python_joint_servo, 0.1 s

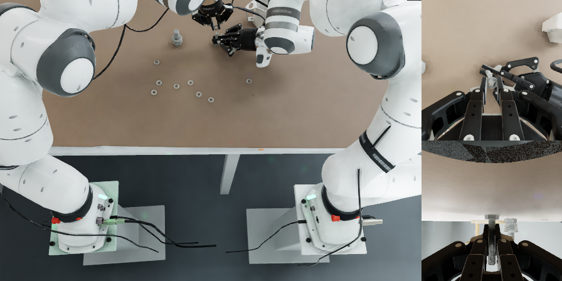R joints -1 25 25 -123 112 141 28, 558 -33 25, 33 85 -42, -93 36 -1, 10. L joints -30 21 -12 -102 3 135 -44, 553 -28 104, 14 -17 -97, 6 -98 18, 18. Camera -219 6 985, 37 -2 -93, 0 -100 2
right.servo_j([-0.012, 0.435, 0.435, -2.154, 1.961, 2.469, 0.490])
right.gripper.move(0.010)
left.servo_j([-0.525, 0.361, -0.216, -1.776, 0.051, 2.363, -0.764])
left.gripper.move(0.018)

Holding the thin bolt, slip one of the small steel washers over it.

right.servo_j([-0.009, 0.443, 0.433, -2.154, 1.955, 2.475, 0.491])
right.gripper.move(0.000)
left.servo_j([-0.525, 0.362, -0.215, -1.783, 0.051, 2.371, -0.765])
left.gripper.move(0.000)
